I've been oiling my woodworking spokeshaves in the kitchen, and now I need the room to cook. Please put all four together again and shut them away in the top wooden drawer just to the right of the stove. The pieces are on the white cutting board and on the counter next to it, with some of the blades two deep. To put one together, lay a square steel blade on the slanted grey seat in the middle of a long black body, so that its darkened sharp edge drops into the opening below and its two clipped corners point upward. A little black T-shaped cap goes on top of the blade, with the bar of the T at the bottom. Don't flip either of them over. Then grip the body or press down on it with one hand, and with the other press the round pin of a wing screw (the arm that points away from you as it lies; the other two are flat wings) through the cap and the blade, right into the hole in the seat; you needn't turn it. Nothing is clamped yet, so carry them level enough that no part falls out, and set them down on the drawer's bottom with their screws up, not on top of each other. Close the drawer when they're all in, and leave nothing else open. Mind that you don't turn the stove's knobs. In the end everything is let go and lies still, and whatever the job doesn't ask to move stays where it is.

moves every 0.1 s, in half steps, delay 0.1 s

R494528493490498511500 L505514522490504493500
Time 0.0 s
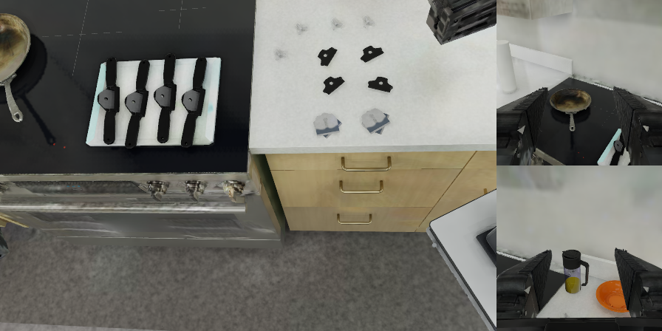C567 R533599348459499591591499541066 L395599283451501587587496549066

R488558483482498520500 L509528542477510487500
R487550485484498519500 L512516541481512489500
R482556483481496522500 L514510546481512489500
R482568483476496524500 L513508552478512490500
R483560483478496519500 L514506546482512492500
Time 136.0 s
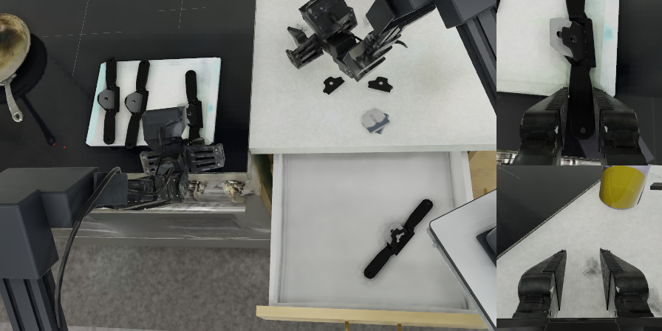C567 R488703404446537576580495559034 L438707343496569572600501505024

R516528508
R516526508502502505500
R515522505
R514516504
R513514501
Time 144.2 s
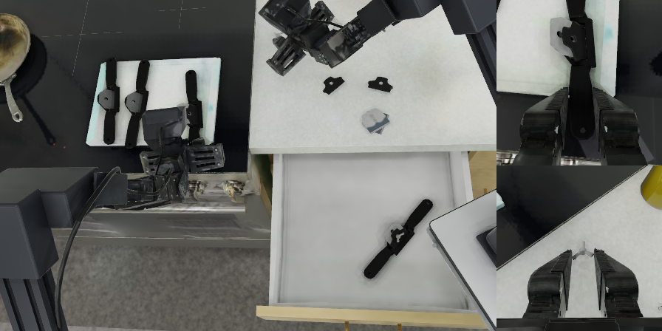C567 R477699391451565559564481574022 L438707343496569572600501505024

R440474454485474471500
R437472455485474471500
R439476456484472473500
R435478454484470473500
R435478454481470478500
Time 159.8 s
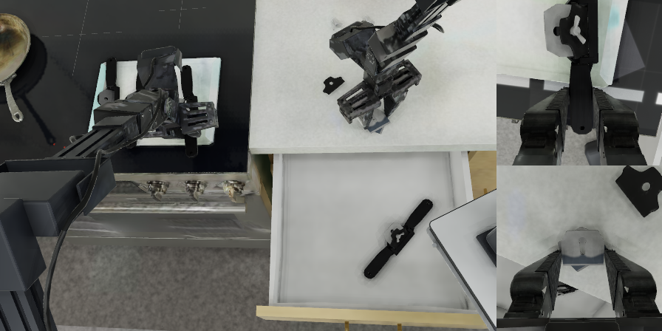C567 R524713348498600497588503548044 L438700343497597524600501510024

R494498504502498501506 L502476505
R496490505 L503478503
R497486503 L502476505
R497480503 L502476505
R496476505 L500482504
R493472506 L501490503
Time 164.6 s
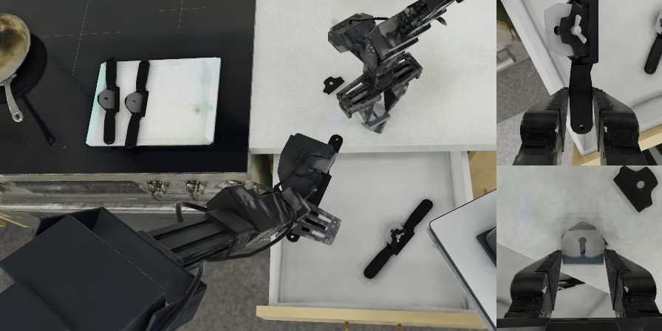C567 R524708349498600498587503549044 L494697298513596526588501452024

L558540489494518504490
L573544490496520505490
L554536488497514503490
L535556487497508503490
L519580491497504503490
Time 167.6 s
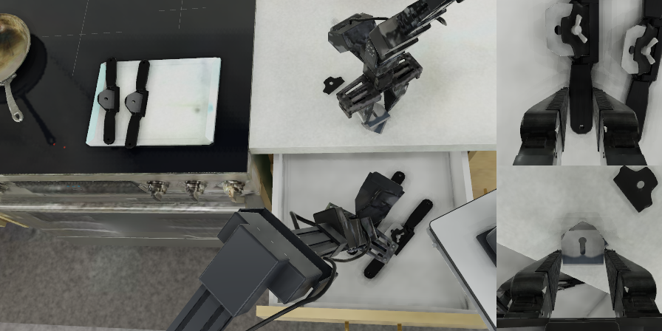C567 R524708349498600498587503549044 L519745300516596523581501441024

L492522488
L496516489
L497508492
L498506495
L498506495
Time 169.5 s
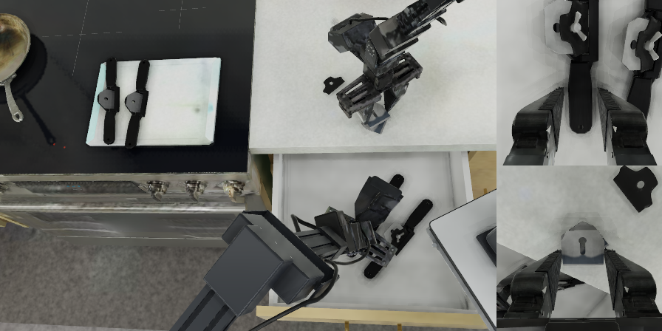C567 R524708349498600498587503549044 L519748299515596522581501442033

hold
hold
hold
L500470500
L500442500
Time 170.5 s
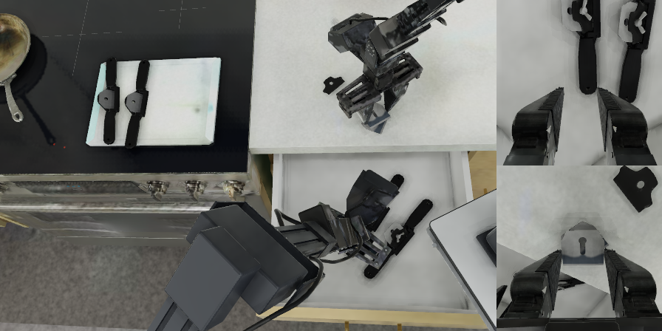C567 R524708349498600498587503549044 L511727297514597521579501439033

L460356525503492497500
L440378538507486494506
L418400552510482493506
L407434563510480493500
L409456563511480494500
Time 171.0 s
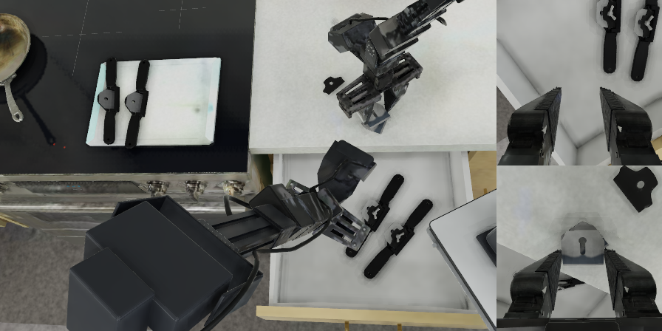C567 R524708349498600498587503549044 L499705302514596524583502445039

L418466559511482494500
L445474543509488495500
L444474545509486495500
L436474547511486494500
L422472554513484495500
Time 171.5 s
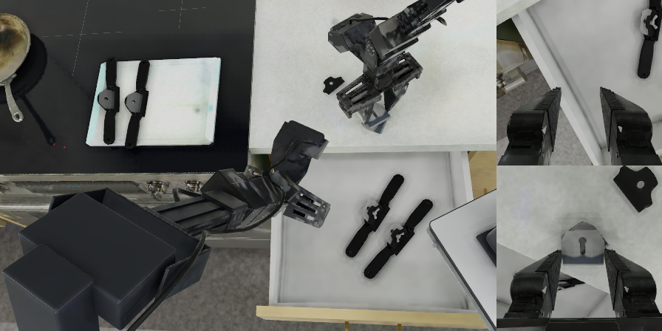C567 R524708349498600498587503549044 L486702309514594530588502452039

L436476547511486496500
L437478546511486496500
L436476547511486494500
L423474552514484493500
L435476545511486494500
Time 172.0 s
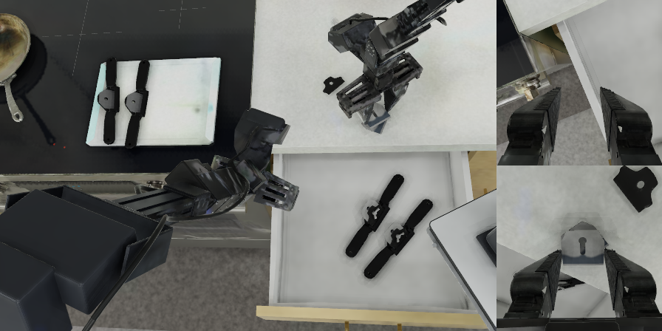C567 R524708349498600498587503549044 L472700317513592537592502461039

L434478542511486496500
L432478546513486495500
L419478551514482493500
L433478544513484495500
L433478544512486497500
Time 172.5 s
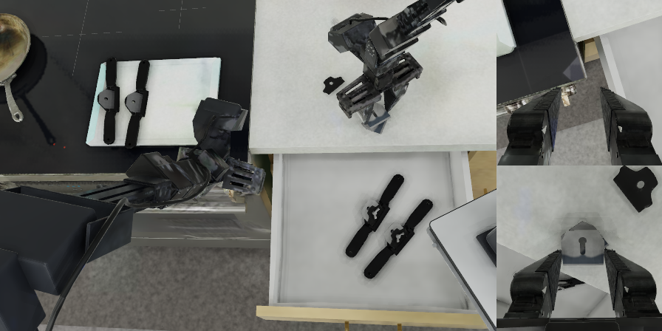C567 R524708349498600498587503549044 L459698324513589543595501470039

L432478548515488496500
L418476557518484495500
L432478548513486495500
L432482548512486497500
L432484552514488498500
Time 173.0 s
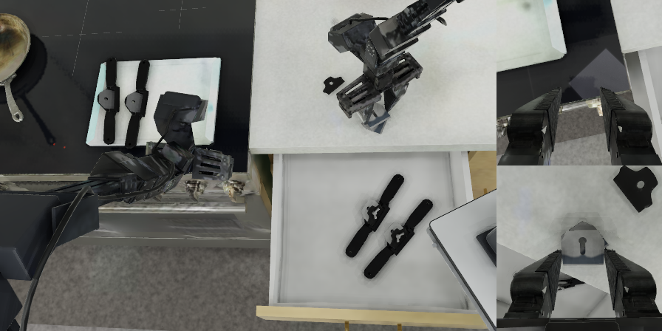C567 R524708349498600498587503549044 L447697331511586550597501477039

L417486556517486497500
L429490544512488497500
L429490544512490499500
L429490549514492498500
L416490553517490497500
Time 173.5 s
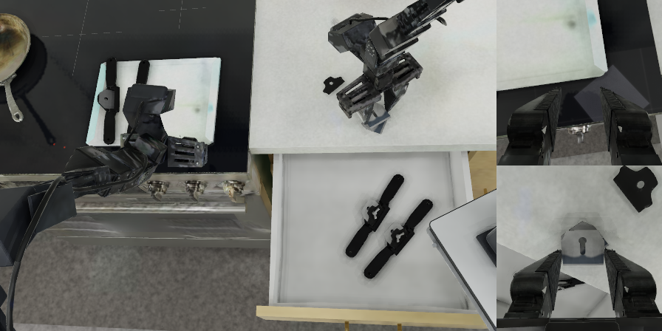C567 R524708349498600498587503549044 L435696339510581557598501482039

L428492541512490499500
L426492541512490499500
L425492547514490498500
L416490552516490499500
L423490542513490500500
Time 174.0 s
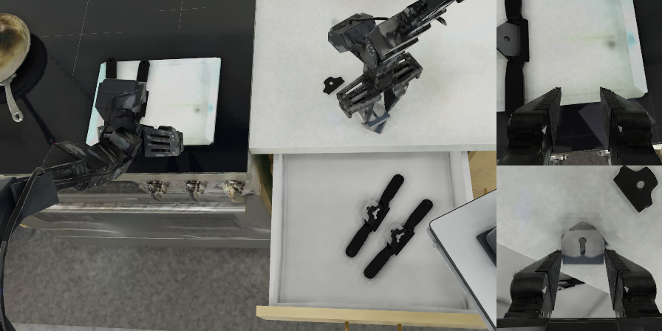C567 R524708349498600498587503549044 L422696346508576564599500488039

L433490535512492499500
L444490536512494499500
L447490533512494499500
L448490527511494501500
L451488524509494500500
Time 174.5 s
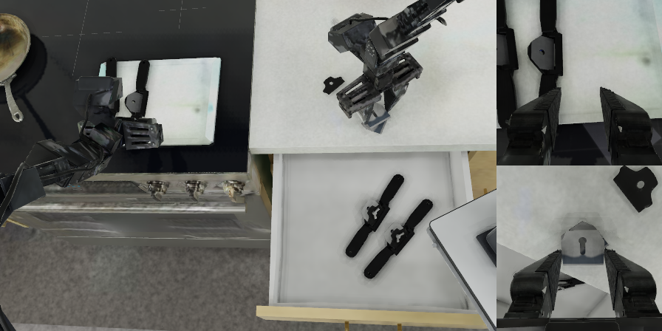C567 R524708349498600498587503549044 L414696351507573568600500490039

L456488524509496500500
L461488522508496502500
L462488520508496502500
L461488517506494501500
L462488520506494501500
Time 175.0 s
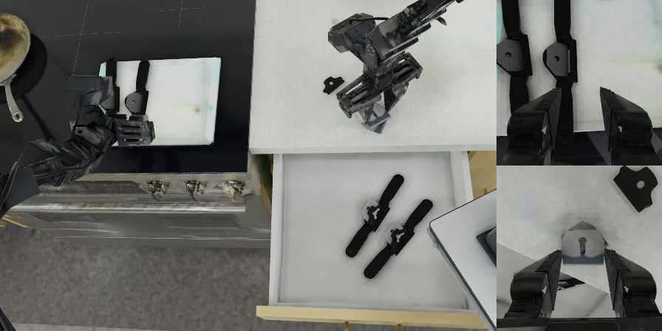C567 R524708349498600498587503549044 L410697353506571570600500491039

L466486517506496501500
L470488512504496500500
L474488512504496500500
L477486511504496500500
L475488511504496500500
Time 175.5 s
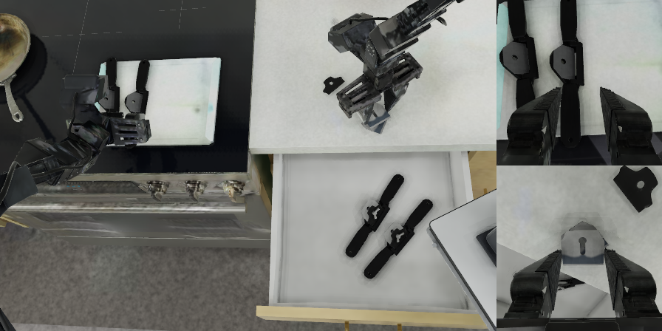C567 R524708349498600498587503549044 L408697354506570571600500491039

L478488510504496500500
L480490506
L489494506
L495496502
L498496504
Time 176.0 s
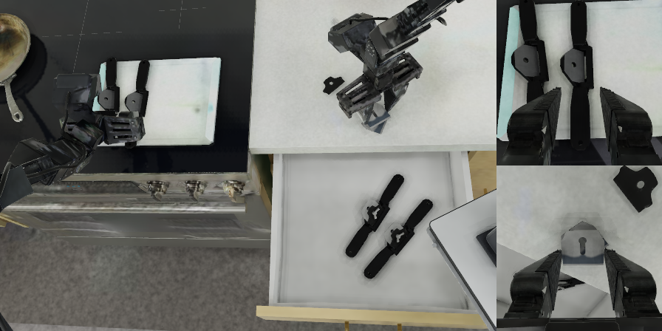C567 R524708349498600498587503549044 L405695355505569572600500493039

L501496503
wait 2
L499526488
L498554477
L497562472
L498556475
L501550483
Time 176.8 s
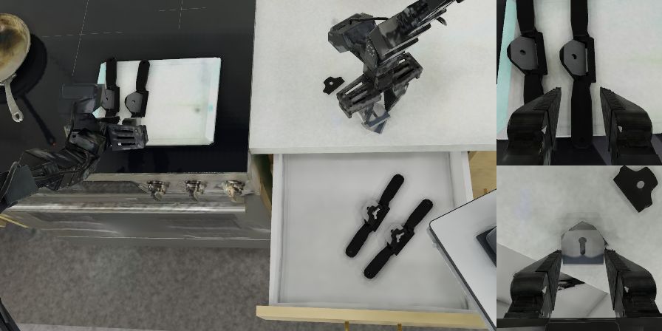C567 R524708349498600498587503549044 L405702353505568573600501493039

L504534486
L504518491
L502508496
L503508495
L502506496499500502473
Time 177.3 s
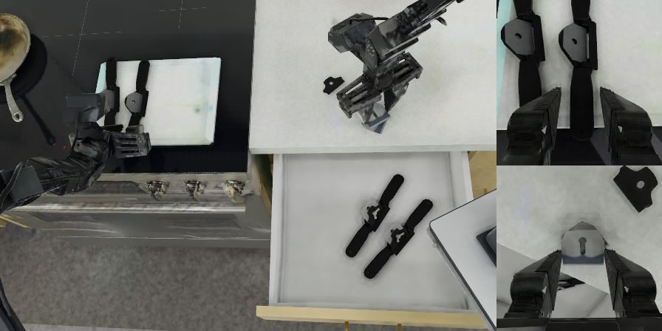C567 R524708349498600498587503549044 L405706352505569573600500493039

L503506495499500502473
L503504497500500500484
L504506495498500499489
L504504495498502499489
L504504495498502499489
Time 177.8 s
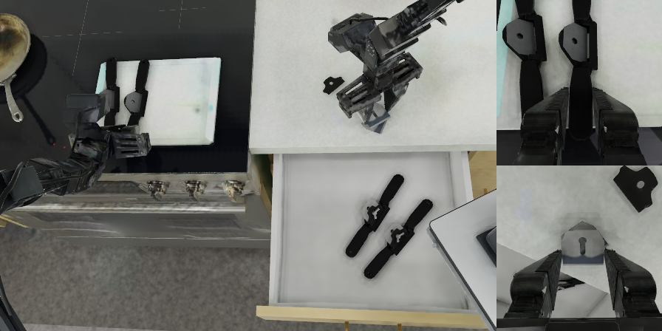C567 R524708349498600498587503549044 L404706352504568573600500494023

R472492503502488505500 L517478492498500499490
R446484508506476511500 L529452489498498499490
R439480512508476512500 L533442491
R435478512508476512500 L552448498504496502490
R432476517508476515500 L568460496506492501490
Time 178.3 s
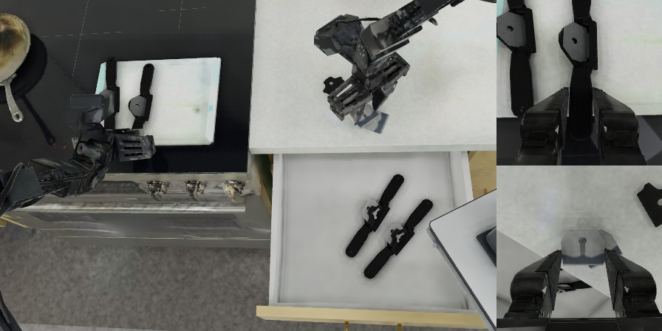C567 R516706349493600499580506560044 L409703348503571571600500495023

R431476516508476515500 L576470493506490501490
R427476515508476515500 L583472492507492499490
R424476516510474516500 L580472493507490499490
R426476516510474516500 L576472493505488498490
R421476518512474517500 L576480493505490498490
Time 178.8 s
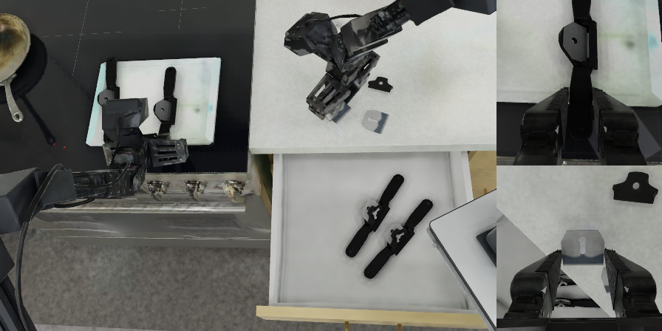C567 R503702350483599502565510576044 L426703344498571570600501501023

R414474519514472517500 L579488492507490499490
R426478516510476516500 L562490494507492499490
R423480515510476516500 L538508498505496498490
R418484515510474516500 L514530502
R429490511509478513500 L501532503
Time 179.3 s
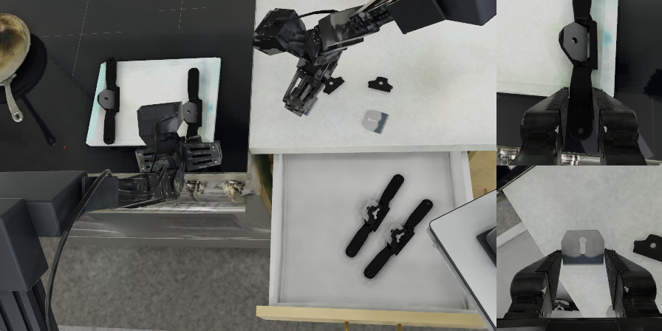C567 R488697353471596505547509588044 L438705341496570571600501505023

R424492507509476513500 L500514509
R418494510510474516500 L501506507
R427494510509476513500 L500504504
R423496508511478514500 L501504503
R415496511513474515500
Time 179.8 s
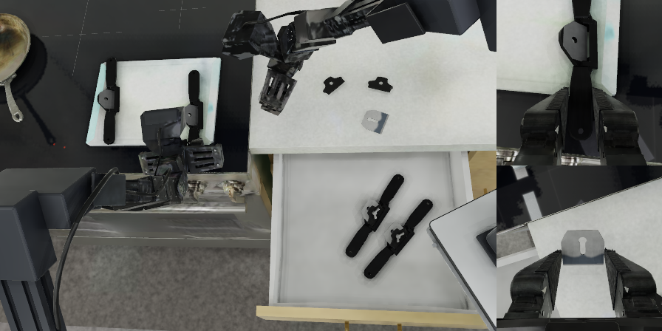C567 R474695355462592506528506596044 L438706342495569572600501506023

R423498508511478514500 L500504500
R421498509511478514500 L500504500500500500514
R415500511512476517500
R422498512513478515500 L500500500500498500496
R419500509513480515500 L501496503500500500490
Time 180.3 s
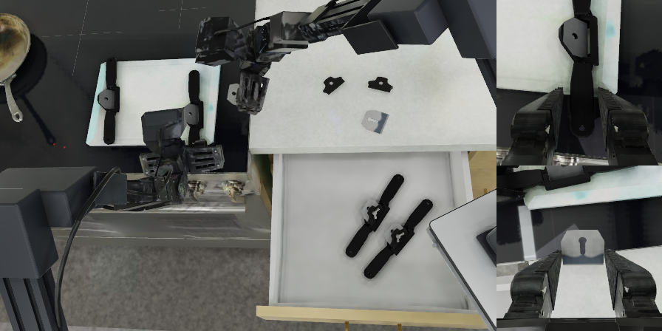C567 R458695357452587506509498600044 L438707342495569572600500506031

R417498508515480516500 L501494503502500501495
R421498508515480516500 L500494504
R433508502509486513500 L501494503
R447516500505492509500 L501496503
R457518498504496506500 L502496501
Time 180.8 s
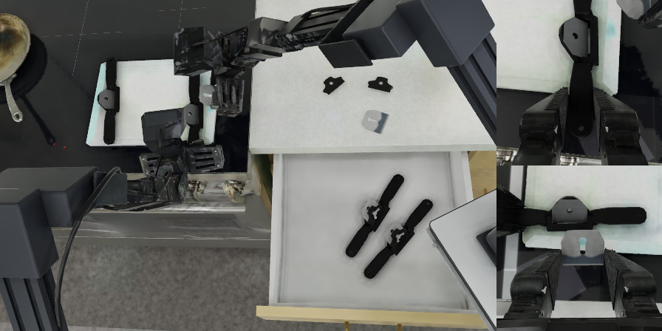C567 R445697358444582507496490599044 L437707342495569572600501506025

R462514496504496506500 L502496501
R467510496504496506500
R471508495502496505500
R473506496
R472506498503498503500
